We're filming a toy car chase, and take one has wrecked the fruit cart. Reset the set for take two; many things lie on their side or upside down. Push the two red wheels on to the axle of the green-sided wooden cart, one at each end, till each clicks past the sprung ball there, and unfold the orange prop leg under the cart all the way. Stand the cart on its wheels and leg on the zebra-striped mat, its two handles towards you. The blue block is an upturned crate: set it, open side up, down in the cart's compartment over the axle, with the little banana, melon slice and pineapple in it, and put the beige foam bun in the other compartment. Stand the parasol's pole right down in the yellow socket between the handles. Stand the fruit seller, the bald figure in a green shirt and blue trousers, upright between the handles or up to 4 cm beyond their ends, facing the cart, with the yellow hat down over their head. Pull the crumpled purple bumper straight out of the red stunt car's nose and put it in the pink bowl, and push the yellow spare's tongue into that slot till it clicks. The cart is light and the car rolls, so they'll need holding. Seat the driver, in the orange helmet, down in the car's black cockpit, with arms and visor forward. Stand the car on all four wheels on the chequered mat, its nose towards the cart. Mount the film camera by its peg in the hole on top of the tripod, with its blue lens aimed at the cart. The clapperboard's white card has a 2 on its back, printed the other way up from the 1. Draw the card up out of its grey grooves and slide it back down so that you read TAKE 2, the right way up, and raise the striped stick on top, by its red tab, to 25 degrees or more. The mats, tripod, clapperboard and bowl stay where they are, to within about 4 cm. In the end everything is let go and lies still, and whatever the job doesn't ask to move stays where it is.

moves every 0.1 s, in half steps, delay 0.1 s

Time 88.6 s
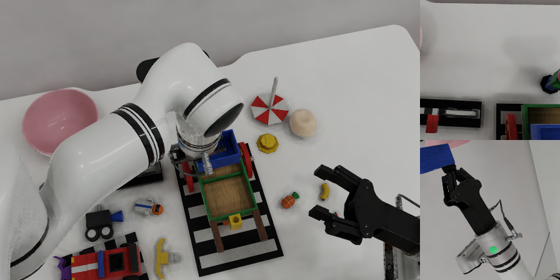C563 R534630300410471533474475407059e621606255 L493671331494597525597499526003e461579274

L506506499
hold
hold
hold
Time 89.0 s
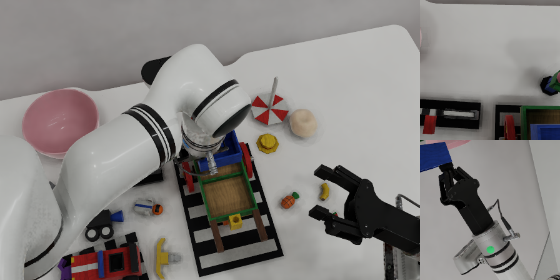C563 R534630300410471533474475407059e621606255 L494672331493596525596500526003e463579274

L502508499500502502498
L502512500
L504510501500502502498
L500512500
L502514500
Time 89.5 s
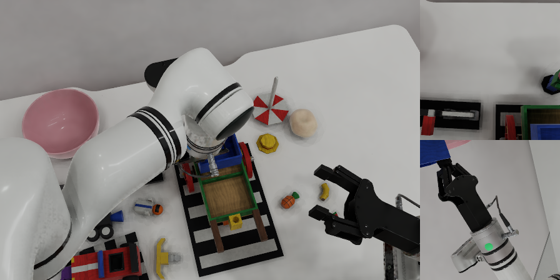C563 R534630300410471533474475407059e621606255 L494674331492596525597501526003e465580274

L500512498
L499512498
L499516498
L499514498
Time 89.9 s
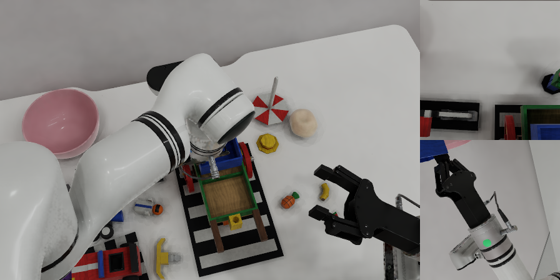C563 R534630300410471533474475407059e621606255 L495676331492596525597501525003e466581273

L500514498
L500514500
L500512498
L499512498
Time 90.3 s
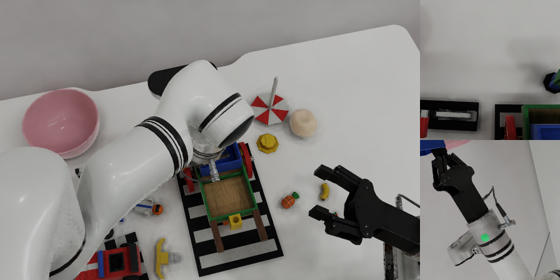C563 R534630300410471533474475407059e621606255 L495678331492596525597501525003e467582273

L499516498e506496501
L499514498e506496501
hold
hold
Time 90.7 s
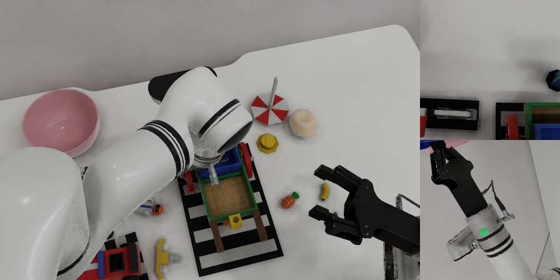C563 R534630300410471533474475407059e621606255 L494681331492596525597501526003e468582273

hold
hold
L502500500500502500514
L502500500500500500509
L500500500500500500506
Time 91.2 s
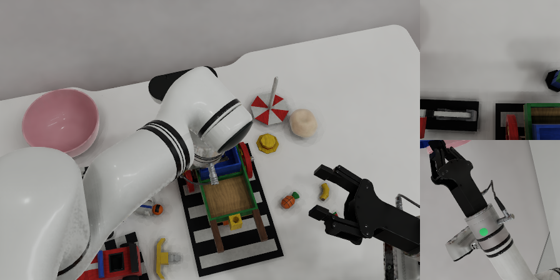C563 R534630300410471533474475407059e621606255 L494681331492596525597501525012e468582273

hold
hold
hold
hold
